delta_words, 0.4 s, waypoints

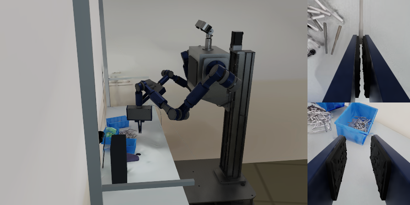R -84 716 1997, -69 52 -51, -66 -15 73, 23. L -86 809 1699, 1 99 15, 100 0 -5, 2. Camera 858, 0 34 94, 100 0 0

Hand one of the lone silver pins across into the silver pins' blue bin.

R right 5 up 3 near 123 ccw 17 tipright 7 close 1 L left 14 up 45 away 41 tipaway 19 cw 14 tipright 3 close 2
